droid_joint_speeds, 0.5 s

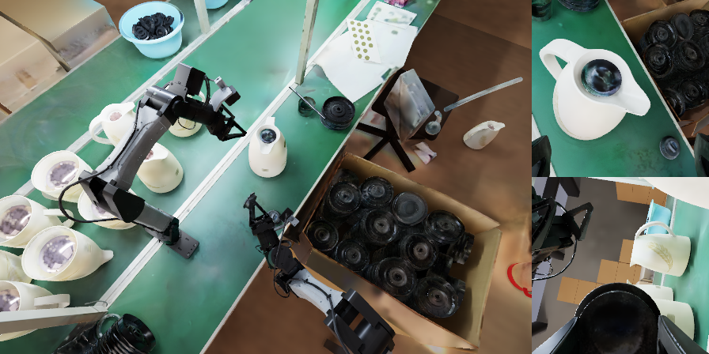R joints 76 130 74 65 21 77, 206 173 188, 57 81 15, 22 2 -98, 47. L joints 5 85 93 -63 36 16, 357 330 308, 52 -54 -66, -48 -82 30, 89. Camera -5 2 959, 36 22 -90, 53 -85 0

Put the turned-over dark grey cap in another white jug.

[-0.09, 0.51, 0.76, 0.45, 0.19, 0.78, 0.98, -0.27, -0.07, -0.14, -0.18, 0.47, 0.41, 0.08]
